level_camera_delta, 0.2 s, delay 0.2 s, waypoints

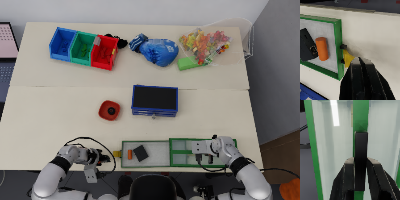R 246 945 151, -16 99 1, 1 -1 100, 12. L -157 968 122, 47 88 3, -88 47 0, 0. Camera 1018, 2 93 37, 100 -2 0

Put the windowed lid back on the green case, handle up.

R437495505501497501488 L497503496499501499500
